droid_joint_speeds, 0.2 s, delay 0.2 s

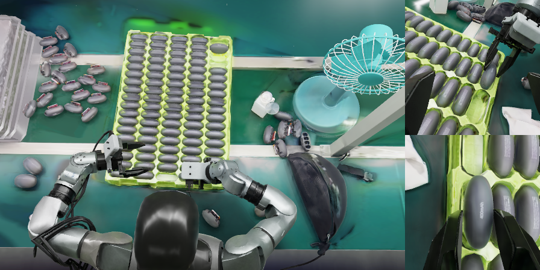R joints -56 -45 51 -19 19 46 45, 242 -12 47, 6 58 -81, 100 1 8, 26. L joints -38 84 -43 1 -79 3 -59, 268 127 149, 23 -94 -26, -91 -30 29, 81. Camera 13 -45 1083, 33 0 -94, 5 -100 1

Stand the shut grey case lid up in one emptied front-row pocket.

[-0.01, 0.00, 0.00, 0.01, 0.00, -0.01, 0.00, 1.00, 0.00, 0.00, 0.00, 0.00, 0.00, 0.00, 0.00, 0.00]
